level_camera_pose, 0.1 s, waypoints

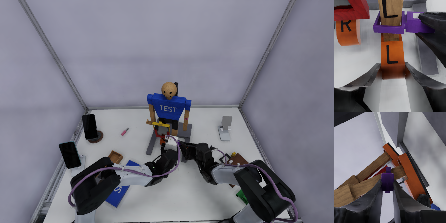R 80 733 459, -30 41 86, -15 87 -47, 15. L 23 763 427, 24 39 89, 97 -1 -26, 31. Camera 836, 0 72 69, 100 0 0
R520683365470541586485587453015 L506691357524539589597499474031

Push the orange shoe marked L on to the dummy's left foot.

R519684366466536587488590458000 L504690357523541589597499476000
